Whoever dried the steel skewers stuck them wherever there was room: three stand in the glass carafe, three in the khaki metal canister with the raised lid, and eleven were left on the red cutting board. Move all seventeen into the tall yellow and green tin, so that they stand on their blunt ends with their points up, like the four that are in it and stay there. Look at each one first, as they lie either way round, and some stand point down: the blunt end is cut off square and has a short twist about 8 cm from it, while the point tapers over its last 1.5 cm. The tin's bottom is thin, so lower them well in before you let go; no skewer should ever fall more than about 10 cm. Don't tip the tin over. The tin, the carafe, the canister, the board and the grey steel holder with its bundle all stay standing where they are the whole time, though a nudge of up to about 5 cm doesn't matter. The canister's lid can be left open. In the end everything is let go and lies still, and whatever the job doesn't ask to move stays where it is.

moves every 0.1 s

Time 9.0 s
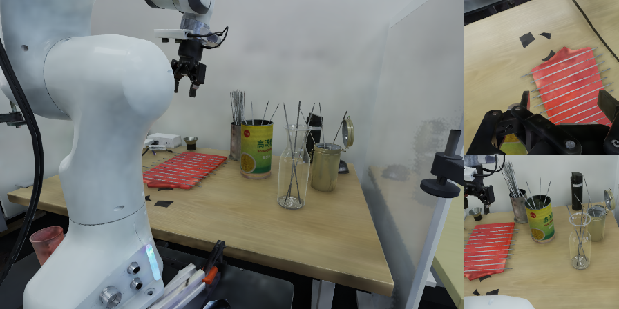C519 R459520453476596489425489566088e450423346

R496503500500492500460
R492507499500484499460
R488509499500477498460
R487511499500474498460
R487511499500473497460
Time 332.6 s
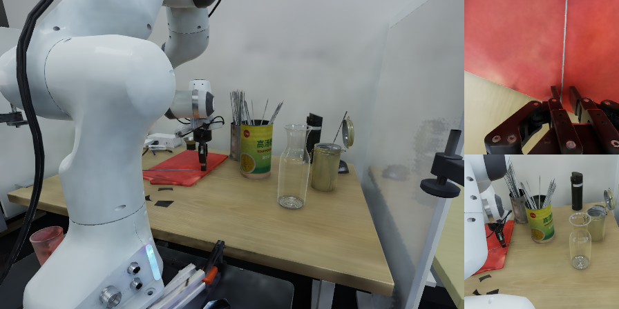C519 R471596486499600500495500600020e468453398

R500501499500500499480
R500502499500500499480
R500494499500500499483
R500487499500500500493
R499470498
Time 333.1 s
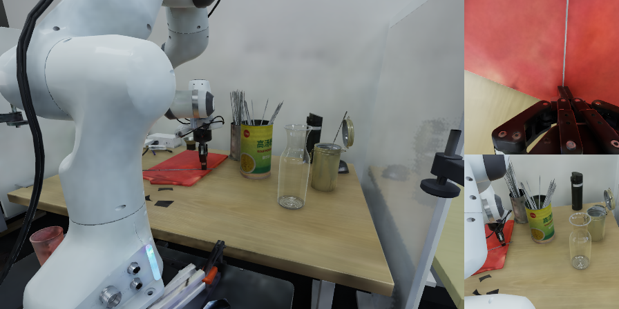C519 R471596487500600501495499600002e467453398

R499454498
R499457495
R497466492
R496480488497501502498
R495490486497501502498
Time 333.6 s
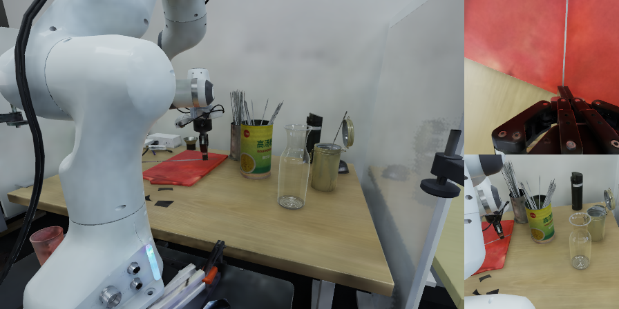C519 R472586490502600503494498600002e466449395

R495494486497501503498
R495494487497501503498
R496493489498501502498
R498492492
R499494495
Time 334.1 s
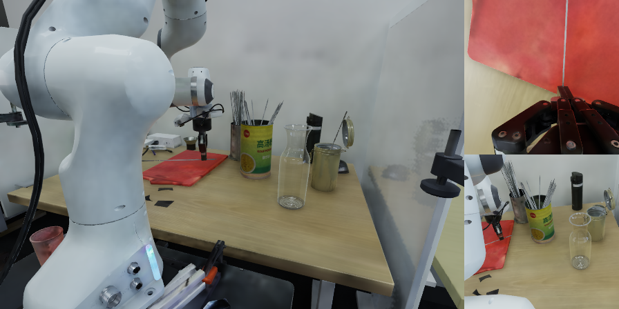C519 R471585487500600500495500600002e466448394

R499496497
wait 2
R500502501
R500502502
R500502502
R500502502
R500502502
R500502502
R500502502
R500502502
R506479502502497495498
R512456501504495489498
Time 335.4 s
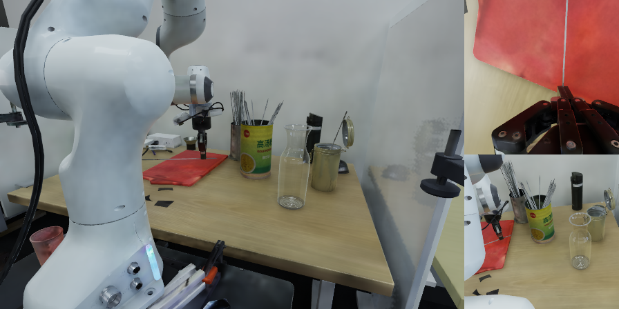C519 R471583486501600501494499600002e465445391

R518434500506493484498
R521419495506493480498
R522413489506494479498
R522413486507495478498
R522415485507495479498
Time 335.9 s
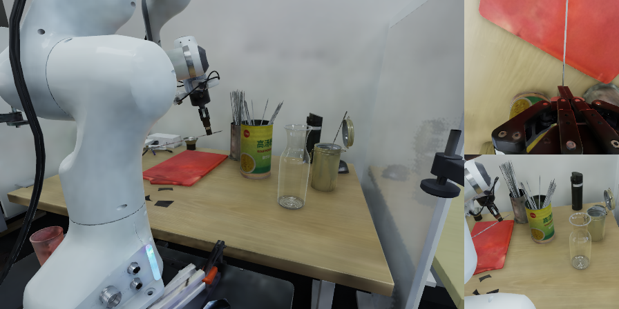C519 R478556488522597510483493598002e459435378

R522418485507495479498
R522419486507495479498
R522420487507495480498
R522420488508495480498
R522420489508495479498
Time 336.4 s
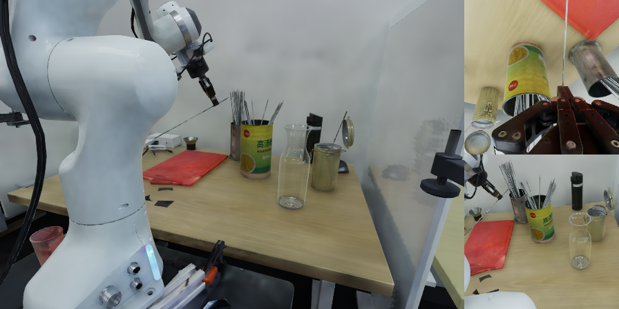C519 R486526487543588521472491596002e454427362

R524421490508494478498
R526422492508494478498
R529424494509493478498
R532425495510493477498
R536430496510492476498
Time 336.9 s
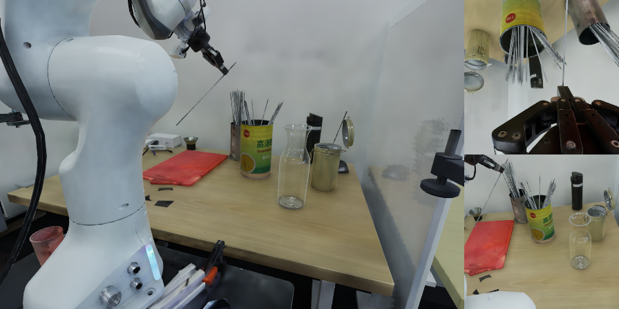C519 R497498486563570534460491591002e451424349

R538433498510492476498
R543438502510492478498
R548441506509492481498
R548452508508493484498
R546460510507493486498
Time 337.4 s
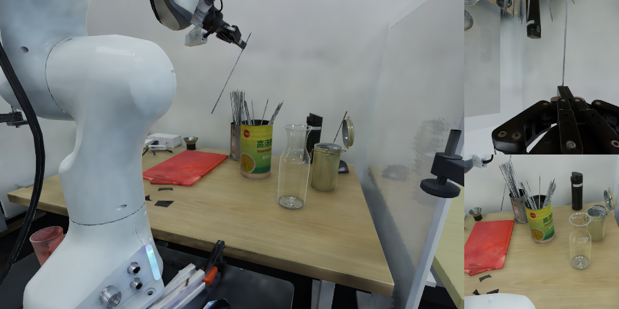C519 R514476486575548545451496587002e450423343

R542466514507493487498
R530475513506495491498
R531482516506495491498
R535486520506494490498
R542488524506493488498
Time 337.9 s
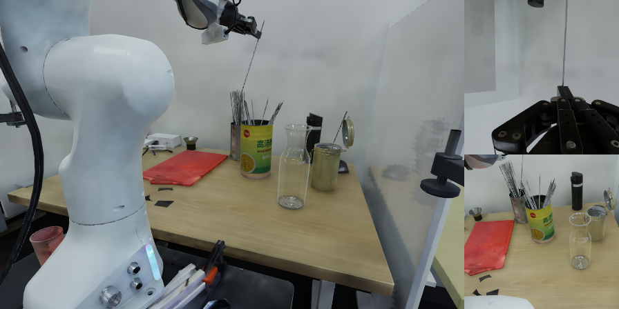C519 R527468488579534551446499584002e452423344

R535492521505494492498
R526509518504495494498
R516524515504496495498
R511535513504496496498
R505543509503497498498
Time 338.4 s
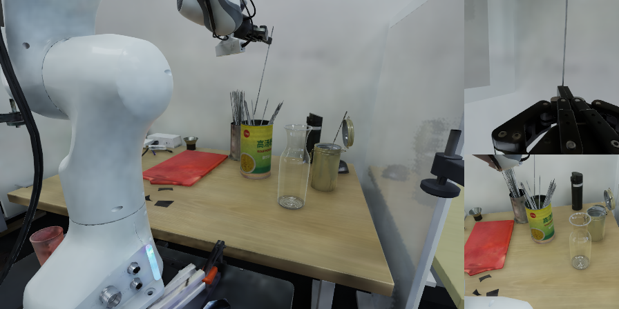C519 R536475491579526556442501582002e456424350

R501547504502498499498
R497547499
R495533499
R492532499
R490533499
